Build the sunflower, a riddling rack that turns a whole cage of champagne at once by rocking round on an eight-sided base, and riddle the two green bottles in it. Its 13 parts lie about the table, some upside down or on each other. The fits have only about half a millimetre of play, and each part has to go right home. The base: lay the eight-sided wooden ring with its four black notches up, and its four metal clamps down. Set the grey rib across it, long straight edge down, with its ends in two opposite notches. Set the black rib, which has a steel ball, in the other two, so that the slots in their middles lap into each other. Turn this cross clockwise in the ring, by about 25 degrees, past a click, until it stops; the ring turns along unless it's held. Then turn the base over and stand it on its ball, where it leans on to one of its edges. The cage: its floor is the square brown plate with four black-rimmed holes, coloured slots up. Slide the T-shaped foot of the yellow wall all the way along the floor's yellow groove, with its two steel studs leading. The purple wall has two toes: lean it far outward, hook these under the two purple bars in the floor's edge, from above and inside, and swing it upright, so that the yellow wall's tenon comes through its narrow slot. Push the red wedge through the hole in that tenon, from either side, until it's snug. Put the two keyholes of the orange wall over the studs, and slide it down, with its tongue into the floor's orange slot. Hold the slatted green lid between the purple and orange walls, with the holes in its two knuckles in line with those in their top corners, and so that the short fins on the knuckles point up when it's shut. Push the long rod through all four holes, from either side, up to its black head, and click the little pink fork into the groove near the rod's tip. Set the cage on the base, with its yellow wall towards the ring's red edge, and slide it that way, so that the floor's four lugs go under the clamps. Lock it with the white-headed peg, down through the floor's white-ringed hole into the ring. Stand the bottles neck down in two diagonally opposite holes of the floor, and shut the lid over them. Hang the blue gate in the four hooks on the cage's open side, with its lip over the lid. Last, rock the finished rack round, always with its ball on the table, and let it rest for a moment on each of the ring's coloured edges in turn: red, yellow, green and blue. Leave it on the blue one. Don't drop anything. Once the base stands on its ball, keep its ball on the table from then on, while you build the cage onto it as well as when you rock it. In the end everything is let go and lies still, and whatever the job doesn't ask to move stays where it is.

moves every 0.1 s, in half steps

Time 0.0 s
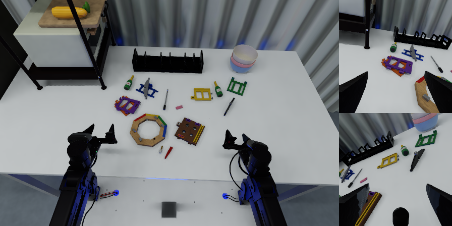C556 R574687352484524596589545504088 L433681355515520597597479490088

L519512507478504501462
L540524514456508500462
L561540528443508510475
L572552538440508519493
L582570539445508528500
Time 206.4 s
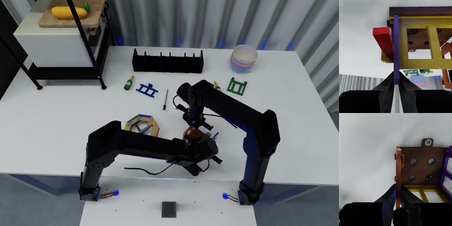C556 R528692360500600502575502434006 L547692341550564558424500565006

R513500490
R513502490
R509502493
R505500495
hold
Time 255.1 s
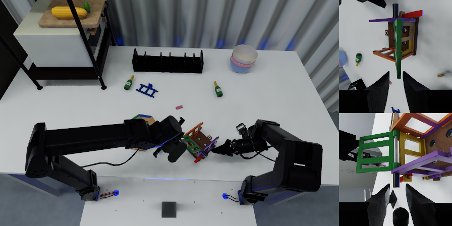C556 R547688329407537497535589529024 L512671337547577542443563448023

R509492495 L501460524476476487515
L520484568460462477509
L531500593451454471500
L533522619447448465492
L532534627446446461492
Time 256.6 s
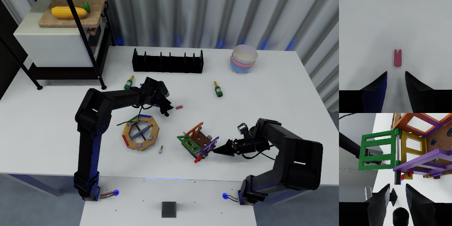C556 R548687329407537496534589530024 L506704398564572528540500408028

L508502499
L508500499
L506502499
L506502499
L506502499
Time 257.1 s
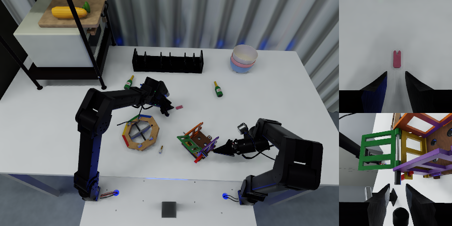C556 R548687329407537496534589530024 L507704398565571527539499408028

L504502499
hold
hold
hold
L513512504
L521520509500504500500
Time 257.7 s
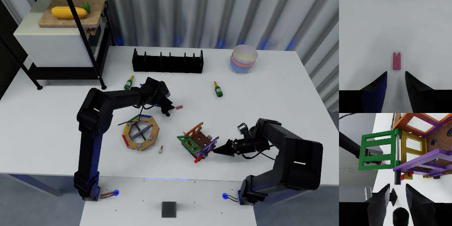C556 R548687329407537496534589530024 L509706399566570527538499408028

L519522507
L515518506
L515514506
L513512506
L509510507500500500500
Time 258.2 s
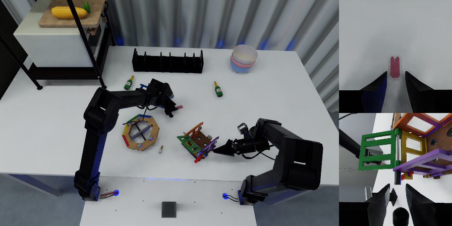C556 R548687329407537496534589530024 L512709400566570525536499407028

L507510507
L509512505
L509514505
L507510503
L503506504
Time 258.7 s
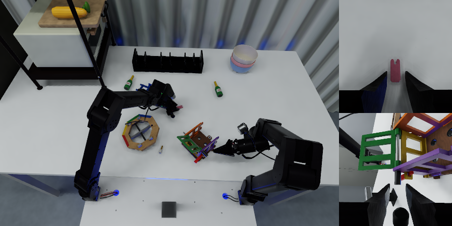C556 R548687329407537496534589530024 L515712401567570525536499407028

L499502504
L498502502
L496504503
L496504503
L496502501
L498502500
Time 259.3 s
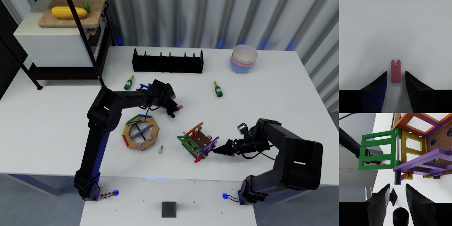C556 R548687329407537496534589530024 L515712401566570525536499407028

hold
L498500500502500500472
L500500500502500500472
L500500500500500500485
L500500500500500502487
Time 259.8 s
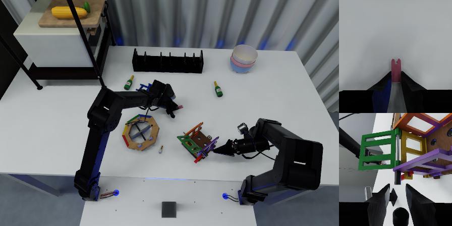C556 R548687329407537496534589530024 L514712401566570526537500407014

L500500500500500502487
L500500500500500500487
hold
hold
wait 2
R487490506480500491540 L501478494496498499490
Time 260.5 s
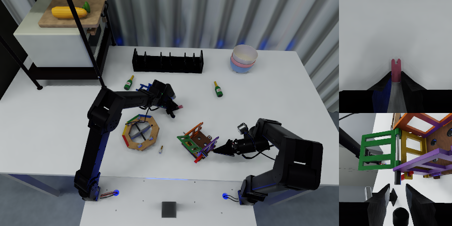C556 R548687329408538495535589528031 L514712401566571526537500407014

R471478510459500484540 L501458490490496497490
R455466512446504477532 L506450471469486494490
R449460509439510472513 L514452454450476489490
R440450504441514470500 L514464429426464488490
R436444501443518472500 L513466417412456490490
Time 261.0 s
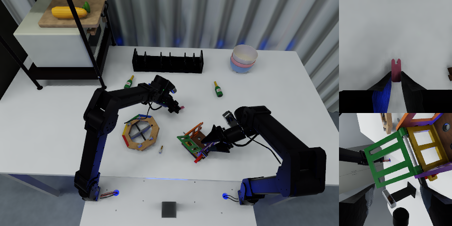C556 R536677330416550480552585492069 L516703392566574513552468421014

R443450498452520476500 L508460412408450495490
R455458496461520481500 L506454412407450499490
R475478497478514489500 L504450413408448503490
R490492501491506495500 L500450411408446507490
R499500504 L496446412409446515490
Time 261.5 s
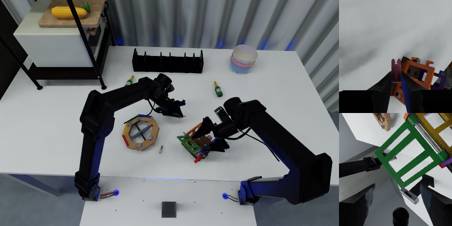C556 R529670329419553476558575469069 L517693373565575486573434484014

R499500504 L494442414410446519490
R499500504 L492438414410446523490
R499500504 L490438413411446527490
R499500504 L489444421421452527490
L488450431429458528490
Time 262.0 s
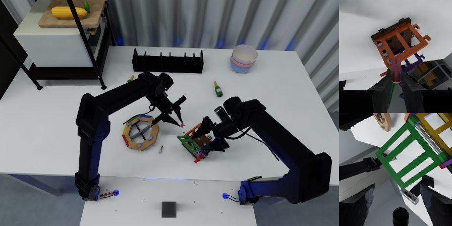C556 R529670329419554476559575469069 L516680355561570463576460551014

L499482454454474519490
L508512473475486512490
L508516487493496505490
L504508497
hold
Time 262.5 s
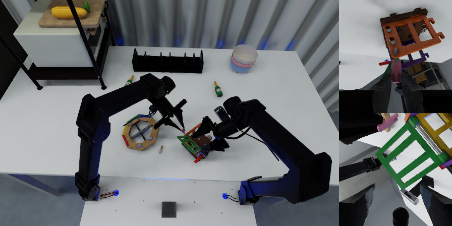C556 R529670330419554477559575470069 L517680350561568458573473562014

hold
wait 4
L501502496498498502490
L507504493500496502490
L507504493
L506496499
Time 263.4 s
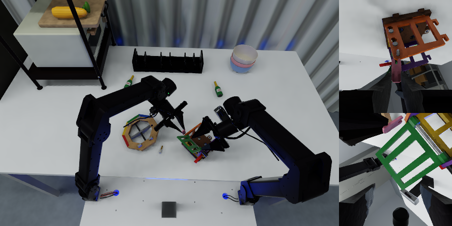C556 R529670330419554477559575470069 L518681349560568458573475564014

L502494502
L500494502
L500494502
L500494502
L500496502
hold
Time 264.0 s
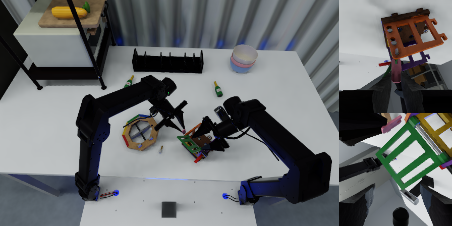C556 R529670330419554477559575470069 L518681349560569459573474564014

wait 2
L502504502
L505512503
L507518503
L506522501
L504518499
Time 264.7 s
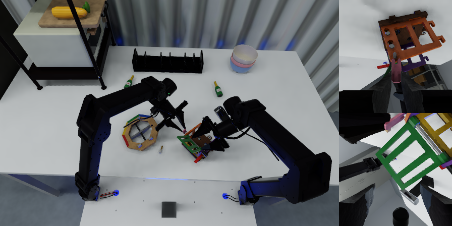C556 R529670330419554477559575470069 L519682350561568460572473564014

L502516500
L500516500
L500518502
L500518502
L503520504
